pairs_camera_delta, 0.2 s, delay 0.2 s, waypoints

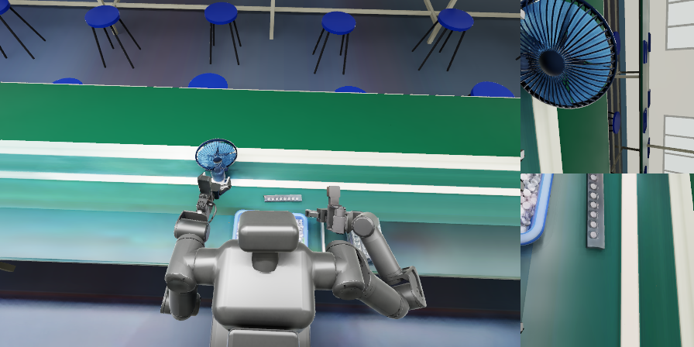R 255 171 1283, -22 -2 97, 97 3 22, 107. L -190 3 1286, 19 -70 69, 98 17 -10, 107. Camera 1306, 1 -49 -87

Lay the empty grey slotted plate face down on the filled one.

R: position x=+23 y=+50 z=-8 rotation rx=-14.7 ry=+5.7 rz=+0.5
